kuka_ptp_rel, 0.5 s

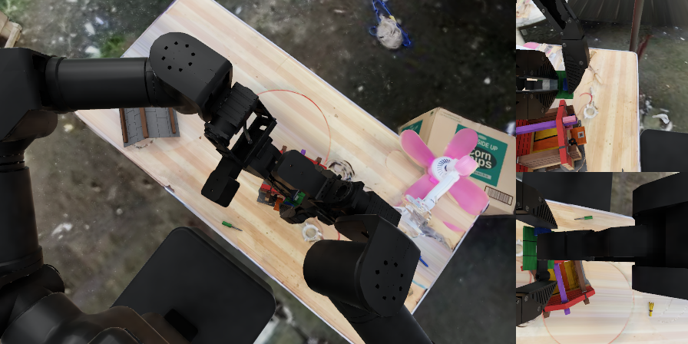R joints -95 -34 72 -108 -26 73 81, 450 -25 312, -5 34 -94, 100 9 -2, 72. L joints -120 36 -114 -88 20 -38 -49, 443 -17 329, 4 -62 -78, -9 78 -62, 13. Camera 342 -12 985, 14 11 -98, 62 -78 0

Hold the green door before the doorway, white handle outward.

R: PTP_REL {A1 0.00, A2 0.00, A3 0.00, A4 0.01, A5 -0.05, A6 0.00, A7 0.01}
R: GRIP(95.5)
L: PTP_REL {A1 -0.01, A2 -0.05, A3 -0.01, A4 0.05, A5 0.21, A6 -0.04, A7 -0.08}
L: GRIP(0.0)
